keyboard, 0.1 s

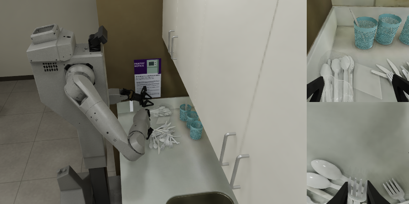R -51 1290 1439, 4 100 3, -60 0 80, 23. L -15 1169 1721, 92 37 12, 13 -1 -99, 89. Camera 1340, 0 56 83, 100 0 0

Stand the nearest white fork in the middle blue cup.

R> r3 k1 j1 x6 L> x1
